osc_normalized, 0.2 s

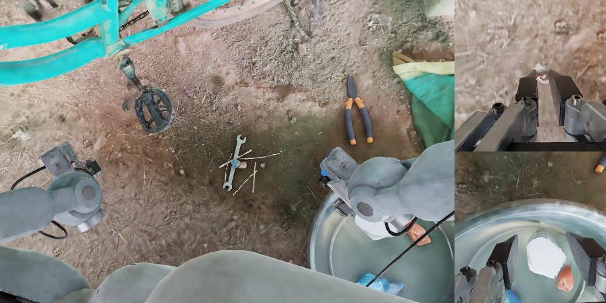R 329 -151 172, 15 -5 -99, 89 -44 15, 49. L 233 447 62, 30 34 -89, 77 -64 1, 12. Camera 100 46 1192, 23 7 -97, 29 -96 0

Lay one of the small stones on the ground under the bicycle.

[0.019, 0.178, -0.007, 0.067, 0.004, 0.055, 0.14, 0.016, 0.173, -0.026, 0.042, -0.031, -0.004, 1.00]
